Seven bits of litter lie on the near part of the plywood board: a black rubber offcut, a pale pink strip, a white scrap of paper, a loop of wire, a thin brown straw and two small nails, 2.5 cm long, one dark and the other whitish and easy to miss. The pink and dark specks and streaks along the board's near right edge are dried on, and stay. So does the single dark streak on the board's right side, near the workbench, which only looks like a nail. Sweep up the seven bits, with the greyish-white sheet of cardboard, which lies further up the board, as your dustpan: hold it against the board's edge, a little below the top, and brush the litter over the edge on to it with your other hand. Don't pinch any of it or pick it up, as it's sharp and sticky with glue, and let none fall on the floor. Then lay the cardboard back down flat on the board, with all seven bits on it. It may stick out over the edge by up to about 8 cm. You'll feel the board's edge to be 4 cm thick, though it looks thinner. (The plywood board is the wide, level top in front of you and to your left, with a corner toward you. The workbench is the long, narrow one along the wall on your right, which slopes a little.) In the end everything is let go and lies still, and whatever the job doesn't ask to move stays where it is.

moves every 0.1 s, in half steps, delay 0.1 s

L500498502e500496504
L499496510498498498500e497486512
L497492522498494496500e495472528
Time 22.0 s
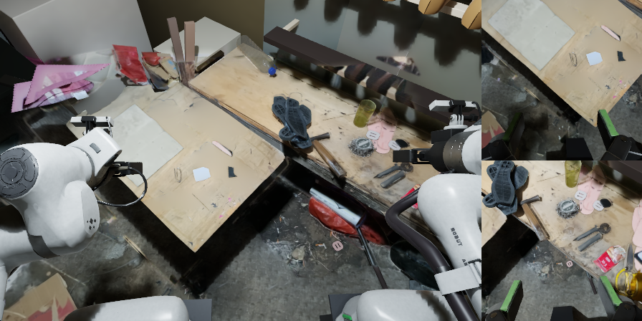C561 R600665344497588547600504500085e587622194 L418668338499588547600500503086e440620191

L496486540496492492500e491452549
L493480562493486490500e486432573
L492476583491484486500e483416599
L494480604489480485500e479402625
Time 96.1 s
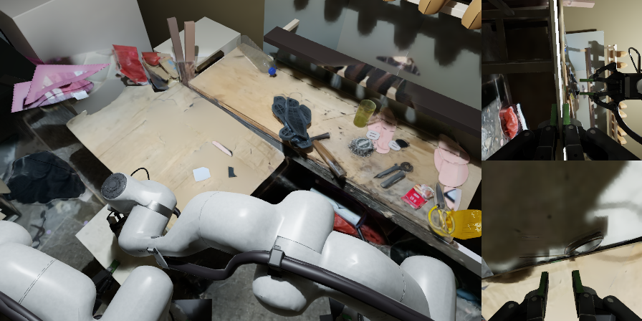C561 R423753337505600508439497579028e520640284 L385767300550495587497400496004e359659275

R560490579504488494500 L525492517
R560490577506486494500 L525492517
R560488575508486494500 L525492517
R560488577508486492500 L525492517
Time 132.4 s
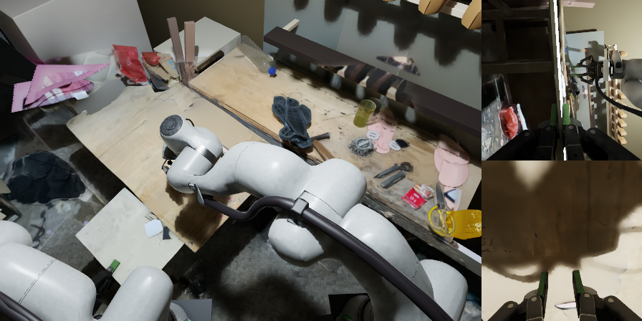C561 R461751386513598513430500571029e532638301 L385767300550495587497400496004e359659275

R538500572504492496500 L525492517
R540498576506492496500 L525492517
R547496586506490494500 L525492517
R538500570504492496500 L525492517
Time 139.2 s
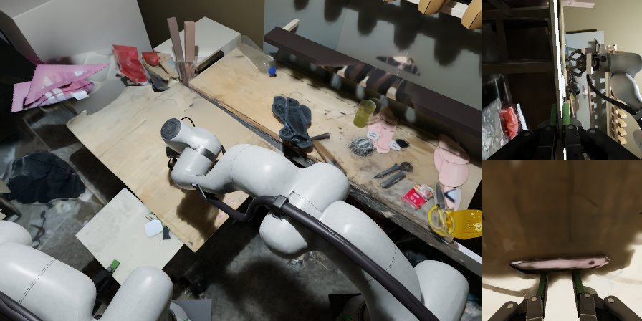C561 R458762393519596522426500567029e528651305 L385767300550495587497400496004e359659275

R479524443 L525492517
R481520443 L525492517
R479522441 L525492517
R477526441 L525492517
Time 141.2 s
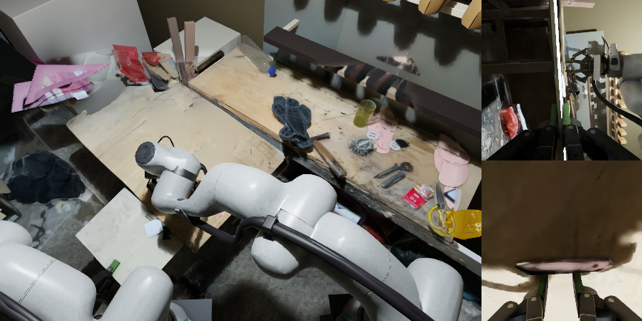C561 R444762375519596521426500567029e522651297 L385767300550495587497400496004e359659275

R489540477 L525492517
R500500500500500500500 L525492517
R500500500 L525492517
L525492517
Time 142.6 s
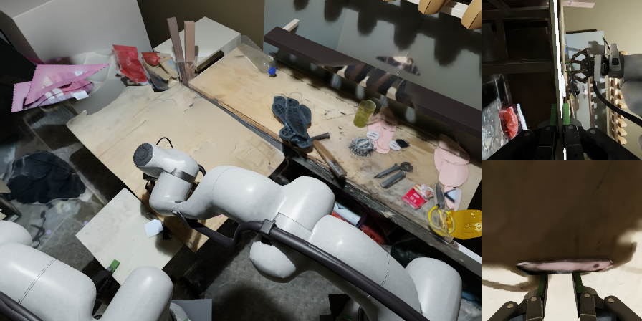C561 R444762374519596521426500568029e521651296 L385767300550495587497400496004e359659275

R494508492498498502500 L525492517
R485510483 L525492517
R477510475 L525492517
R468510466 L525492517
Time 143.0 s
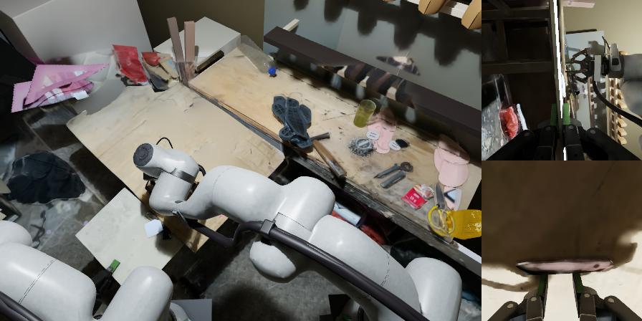C561 R443762374519596521426500567029e521651295 L385767300550495587497400496004e359659275

R462510460 L525492517
R458510458 L525492517
R458514460 L525492517
R460516462 L525492517
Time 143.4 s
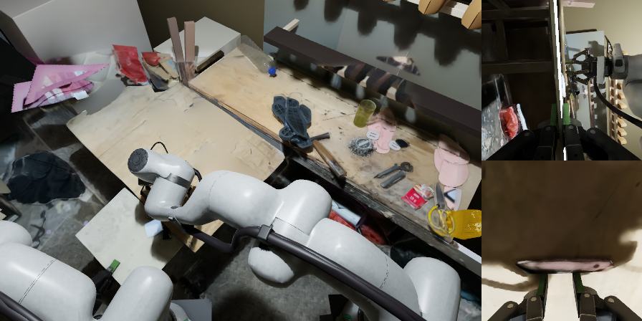C561 R438762368518596522424500565029e519652293 L385767300550495587497400496004e359659275

R460520464498506500500 L525492517
R460522464498508500500 L525492517
R460522462496508502500 L525492517
R458524460496506502500 L525492517
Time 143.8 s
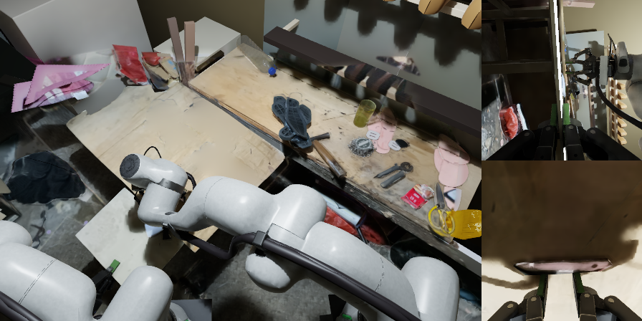C561 R434762364518596521424500565029e517655292 L385767300550495587497400496004e359659275

R458524456496506504500 L525492517
R458526454494506504500 L525492517
R459524452494508504500 L525492517
R459528452492508504500 L525492517
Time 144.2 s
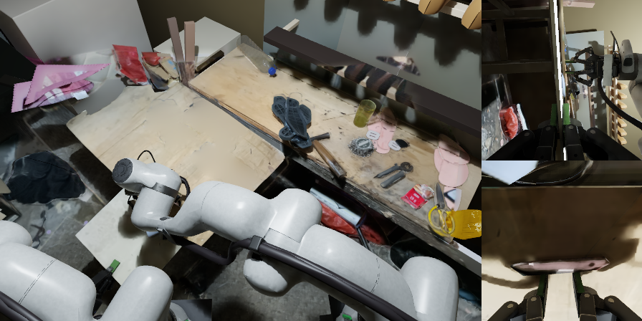C561 R429762360517596521424500565029e516657291 L385767300550495587497400496004e359659275

R459530452492508506500 L525492517
R461534452492508506500 L525492517
R461532450492508506500 L525492517
R461530448490508507500 L525492517
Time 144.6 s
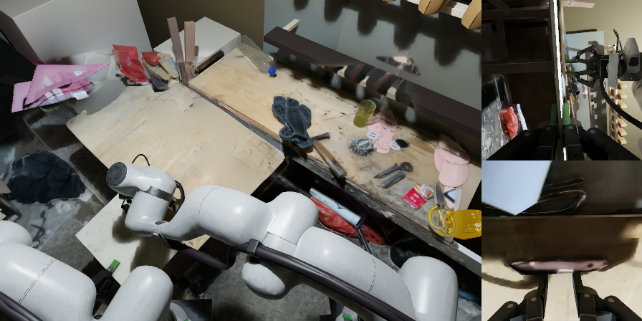C561 R425762356516597519424500565029e515659290 L385767300550495587497400496004e359659275

R459530442490508507500e490536497 L525492517
R453528438490508507500e490538495 L525492517
R446528431488508509500 L525492517
R448524435490508509500e490538493 L525492517
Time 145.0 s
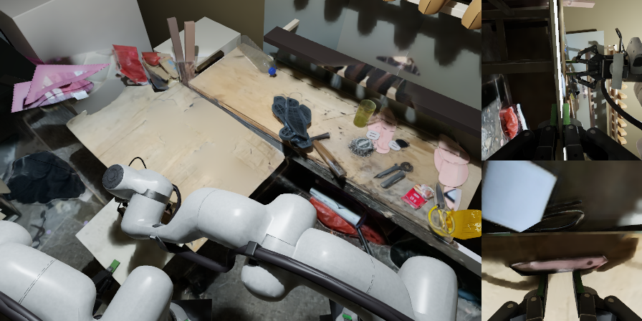C561 R421762352514598517424500564029e514660288 L385767300550495587497400496004e359659275

R444522431490508509500 L525492517
R453524440492508508500 L525492517
R461518450494508506500 L525492517
R457520446493510510500e494528496 L525492517
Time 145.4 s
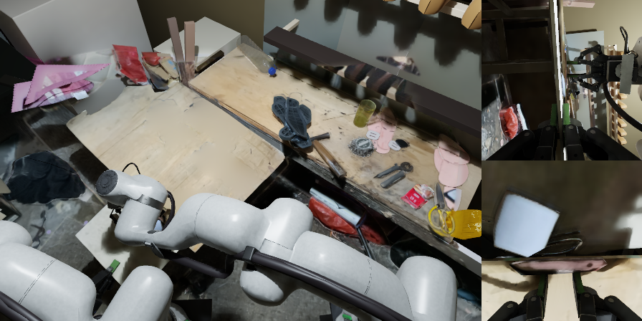C561 R417762346511598514423499564029e513662287 L385767300550495587497400496004e359659275

R451520441493508510500 L525492517
R455518446495508510500 L525492517
R460520458497508510500 L525492517
R464498466497508510500e498506496 L525492517
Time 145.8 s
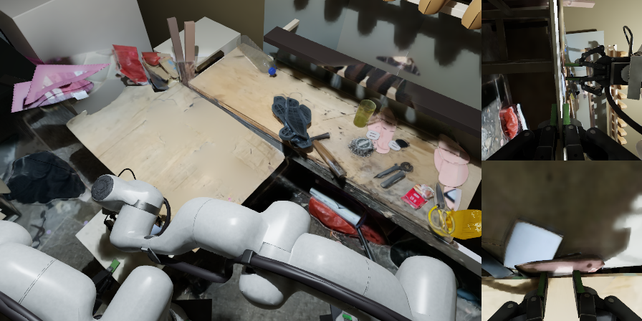C561 R413762340509599512424499564029e513662286 L385767300550495587497400496004e359659275

R464472468499508510500 L525492517
R475450481500508506500 L525492517
R482428495500508506500 L525492517
R490436501500508504500 L525492517
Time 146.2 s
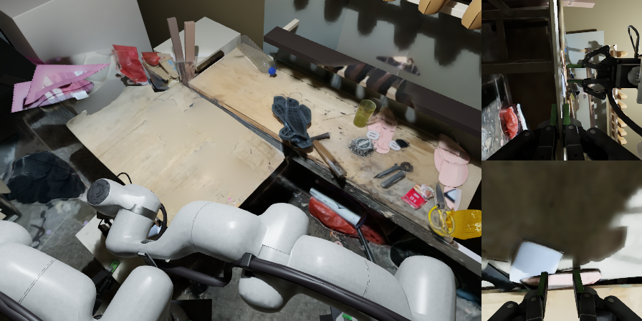C561 R408758337505599512424496565029e512662285 L385767300550495587497400496004e359659275

R500452498500508500500 L525492517
R506472498498506498500 L525492517
R508488496498506498500 L525492517
R500500500500500500500 L525492517
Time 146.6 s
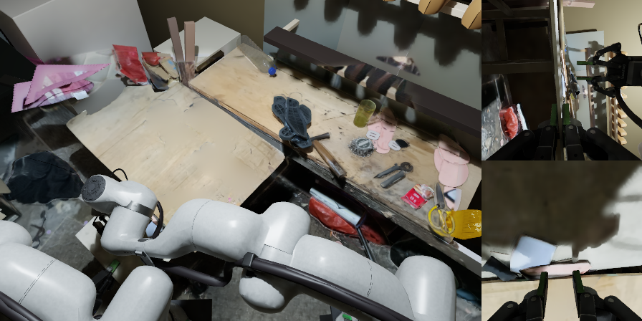C561 R408755337505599512424496565029e513660285 L385767300550495587497400496004e359659275

L525492517
L525492517
L525492517
R498496502 L525492517
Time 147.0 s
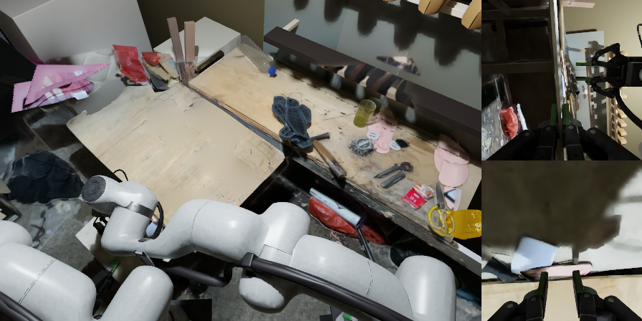C561 R408756336505599511424497565029e513660285 L385767300550495587497400496004e359659275

R500494504 L525492517
R500494506 L525492517
R500494506 L525492517
R500494504 L525492517
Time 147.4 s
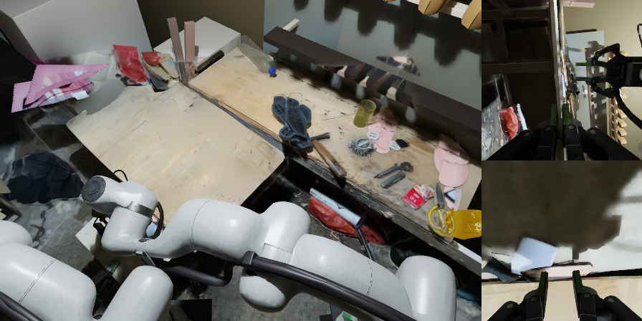C561 R408756337505599511423497564029e513660285 L385767300550495587497400496004e359659275

R498494502 L525492517
R498494498 L525492517
R500496498 L525492517
L525492517
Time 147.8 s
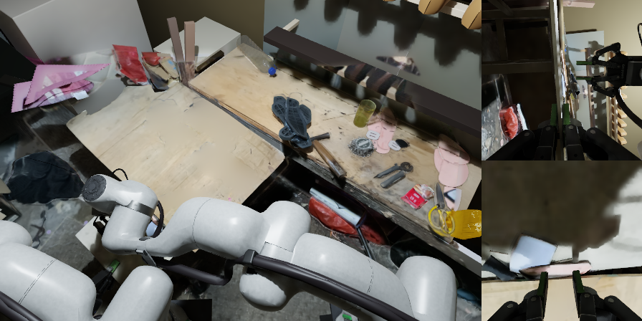C561 R408755337505599512424496565029e513660285 L385767300550495587497400496004e359659275

L525492517
L525492517
L525492517
R516474501 L517492511
R528448505 L508494506502504500496
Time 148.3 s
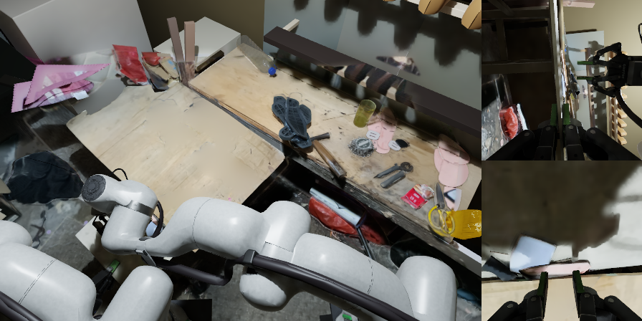C561 R408754337504599512424496565029e514657285 L385767300550495587497400496004e359659275

R551432509 L504494502
R573424512 L498496498
R589426513 L494496494502502500497
R579448508 L492496494
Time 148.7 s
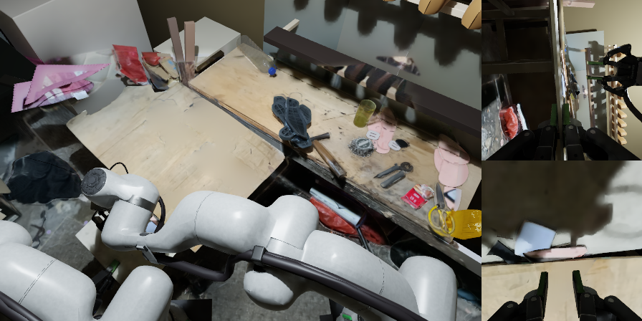C561 R413744340504599513425495566029e517647285 L385767300550495587497400496004e359659275

R589462507 L487496491
R597474509 L483496489502500498497
R609478514498494496500 L481496485
R593482511498494498500 L483496487
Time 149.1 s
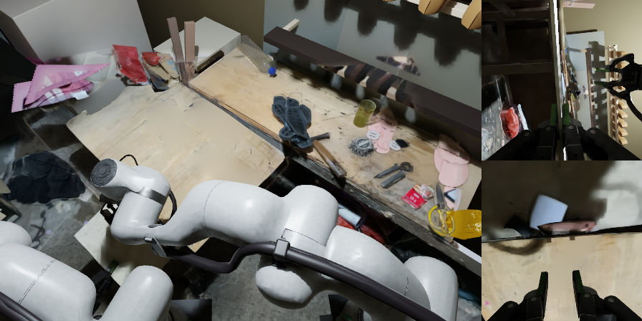C561 R424740342505599512426495567029e524635285 L384768299549496587498400496004e359659275

R595476513 L485484489504500496497
R597474515 L488470493506502496497
R607472518 L490460495506502494497
R589476515 L490460495504504494497
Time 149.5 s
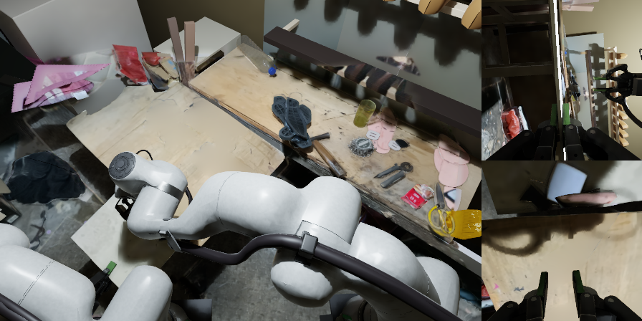C561 R435736344505599512425496566029e530626285 L382766298548495588498400495004e359658274

R591474515 L492452498504504496497
R595474517 L494444502504504496497
R601472521 L496436506504504494497
R585476517 L500442506504504494497
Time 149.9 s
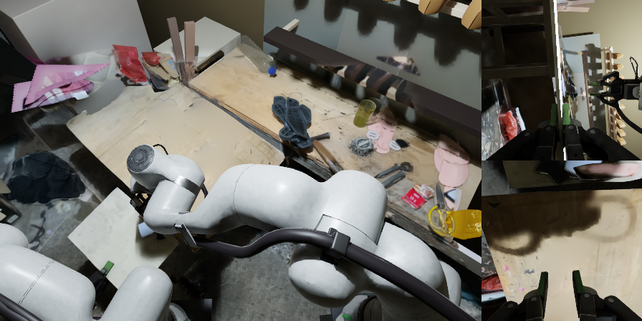C561 R445734347505599512425496566029e536619284 L381763299548493588498400493004e359656274

R587474517 L513448517502504494497
R591472517 L528456531500504496496
R599472521 L538460542498504496497
R583476518 L534466540
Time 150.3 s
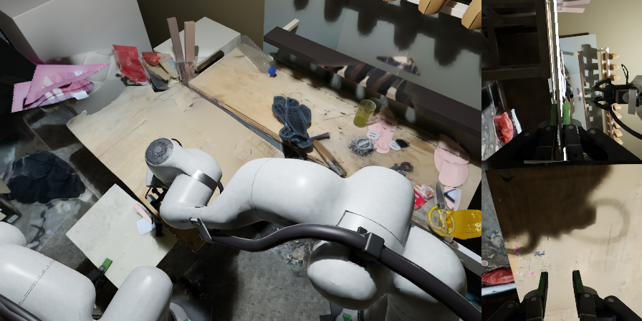C561 R458730350505599511425496566029e544613283 L384758301548491587496400492004e361653275

R585474519 L537476548
R587472519 L539484554
R595470523 L543486560
R579474518 L537488550
